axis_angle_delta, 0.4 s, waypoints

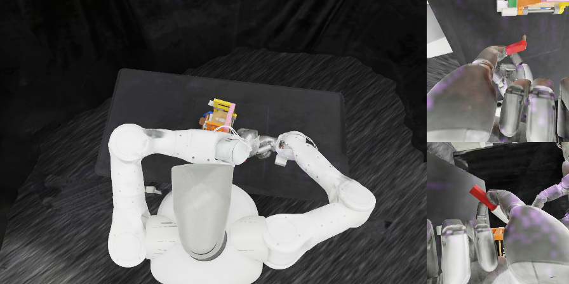R 328 -145 171, -57 80 -18, -58 -24 78, 10, tips -39 -86 194, -39 -102 194, -24 -78 98, -3 -82 92, 18 -87 80. L 361 -132 250, 43 22 -88, 45 -90 -1, 31, tips -46 73 197, -45 111 197, -25 75 101, -5 78 96, 15 80 86. Camera 42 -27 1288, 30 1 -96, 2 -100 -1

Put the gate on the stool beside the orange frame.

right rotation: -0.49 0.25 0.84 0.1; gripper: 0.0; thumb: 0.0 0.0 0.0; ring: 0.0 0.0 0.0
left position: 5.4 6.0 3.8; rotation: -0.90 0.20 0.39 26.9; gripper: 3.3; thumb: 0.0 0.1 0.0; index: 0.0 -0.1 0.0; little: 0.0 0.0 0.0
